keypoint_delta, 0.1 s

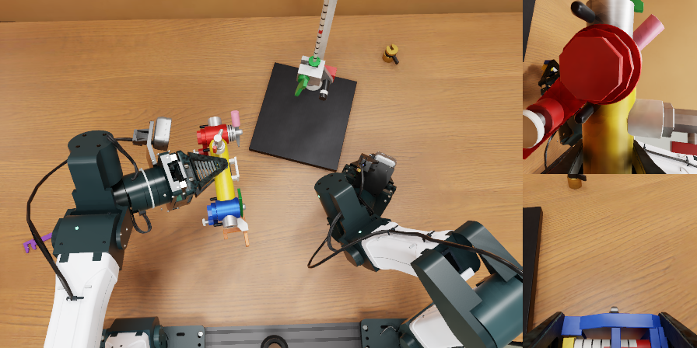R 231 862 301, 43 45 79, 89 -4 -46, 60. L -63 645 228, 90 24 37, 26 -97 -1, 28. Camera 928, 0 95 32, 100 0 0

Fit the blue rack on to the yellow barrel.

R494482507502502487434503537 L500500500493526500507473500
